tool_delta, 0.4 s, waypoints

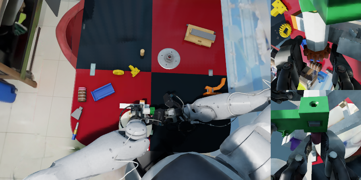R 84 870 52, -97 18 -16, 3 74 68, 13. L 0 841 89, 1 86 50, -3 50 -86, 42. Camera 994, 0 97 22, 100 0 0

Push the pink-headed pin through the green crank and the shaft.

R511499499500500500487 L500500500500500500459
